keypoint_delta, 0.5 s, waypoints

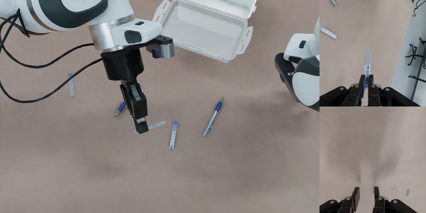R 412 756 390, 21 98 -2, -26 7 96, 29. L -31 628 254, 24 71 -67, 29 -71 -65, 10. Camera 799, 1 90 43, 100 -1 0

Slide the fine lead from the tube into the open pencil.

R322454423479497631451460601 L500500500499503503501497497
